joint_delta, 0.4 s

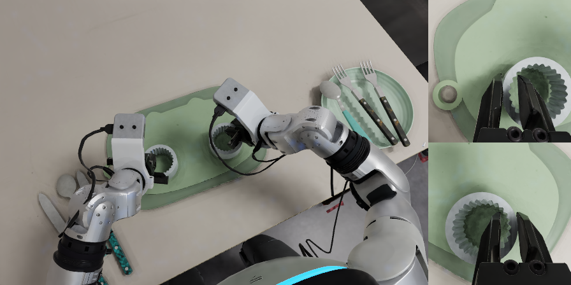R joints -34 -40 23 -12 70 71 -21, 331 -99 44, 56 30 -77, 51 -86 3, 15. L joints -39 39 -27 -8 -82 70 37, 338 78 41, 56 -28 -79, -46 -89 -2, 15. Camera 86 39 675, 34 -14 -93, -38 -92 0

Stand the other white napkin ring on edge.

R480466592427368424554485 L492548467406581488454485
